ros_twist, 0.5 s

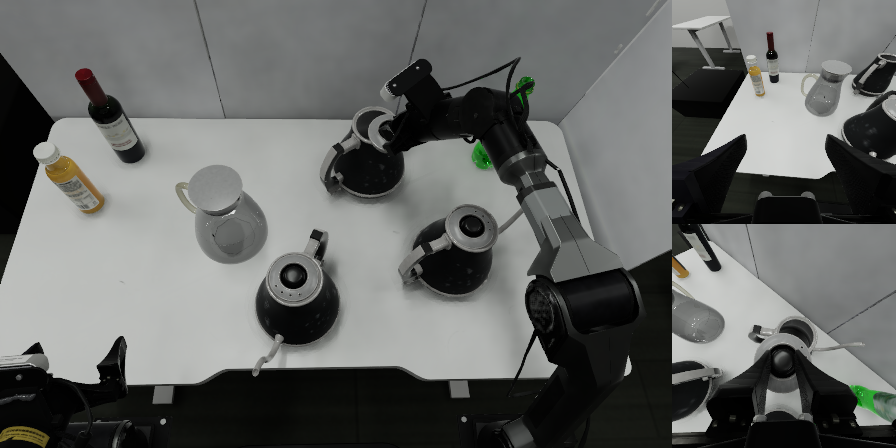R 487 -122 245, 49 45 -75, 70 -71 3, 29. L 113 316 235, 83 7 -55, 8 -100 1, 100. Camera -3 2 850, 45 -4 -89, 0 -100 4

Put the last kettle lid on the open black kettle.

right_twist: {linear: {x: 0.045, y: -0.019, z: -0.020}, angular: {x: 0.00, y: 0.02, z: -0.02}}
right_gripper: {position: 0.025}
left_twist: {linear: {x: 0.000, y: 0.000, z: 0.000}, angular: {x: 0.00, y: 0.00, z: 0.00}}
left_gripper: {position: 0.101}
